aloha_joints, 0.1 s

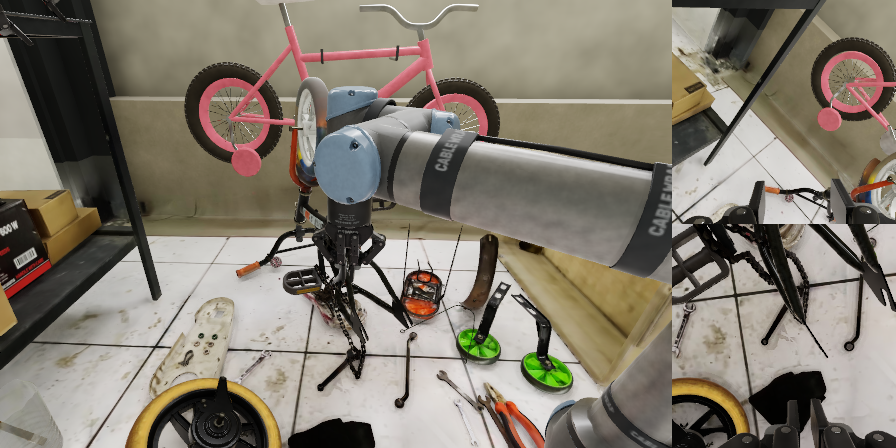R joints -45 -81 -97 -92 90 64, 395 -122 332, 1 0 -100, -33 -94 0, 12. L joints -69 -66 -75 -74 75 -29, 444 283 736, 84 4 -55, 38 -76 52, 48. Camera -127 -11 705, 88 -15 -45, -17 -99 0
[-1.207, -1.150, -1.302, -1.295, 1.305, -0.501, 0.55, -0.778, -1.407, -1.690, -1.606, 1.566, 1.123, 0.14]

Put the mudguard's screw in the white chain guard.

[-1.207, -1.150, -1.302, -1.295, 1.305, -0.501, 0.55, -0.823, -1.432, -1.672, -1.597, 1.568, 1.088, 0.14]
